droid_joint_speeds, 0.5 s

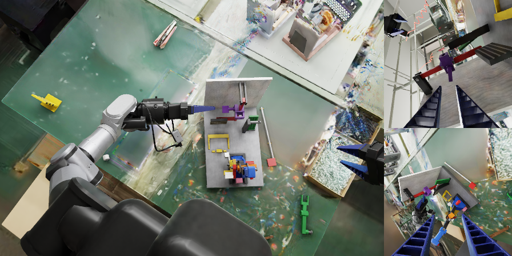R joints -63 -60 25 -56 -108 92 -62, 477 -237 302, 15 66 -74, -31 -68 -67, 49. L joints -15 34 -10 -65 -39 -59 140, 448 155 164, 54 -84 -3, 32 24 -92, 27. Camera 118 25 1130, 24 15 -96, 53 -85 0

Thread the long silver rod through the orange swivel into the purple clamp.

[0.10, 0.10, 0.24, -0.55, 0.38, -0.21, -0.30, 0.51, 0.28, 0.57, 0.17, -0.62, -0.32, -0.20, -0.05, 0.73]
